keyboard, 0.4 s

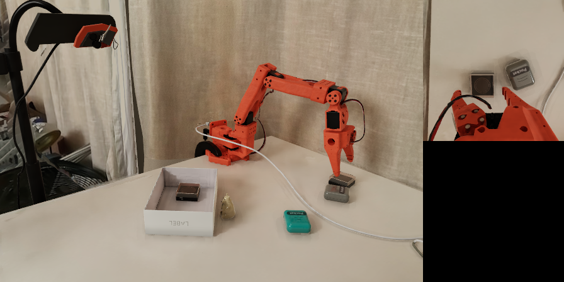R 268 319 673, 11 99 -8, -69 2 -73, 58. Camera 364, 0 36 93, 100 0 0

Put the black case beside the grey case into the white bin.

> d1 f26 k1 l1
